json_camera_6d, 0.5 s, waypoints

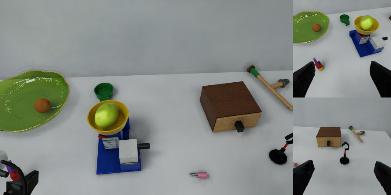R 320 147 394, -4 -49 87, 100 -8 0, 100. L -223 122 384, 17 -18 97, 98 12 -15, 89. Camera 540, -3 -69 -72
{"right": {"position": [0.320, 0.147, 0.394], "rotation": [-0.069, -0.870, -0.488, 0.997, -0.081, 0.004], "gripper": 0.100}, "left": {"position": [-0.223, 0.122, 0.384], "rotation": [0.087, -0.978, -0.192, 0.982, 0.116, -0.148], "gripper": 0.089}}

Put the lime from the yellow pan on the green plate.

{"right": {"position": [0.320, 0.147, 0.394], "rotation": [-0.069, -0.870, -0.488, 0.997, -0.081, 0.004], "gripper": 0.100}, "left": {"position": [-0.160, 0.026, 0.425], "rotation": [0.360, -0.917, 0.169, 0.911, 0.307, -0.276], "gripper": 0.074}}
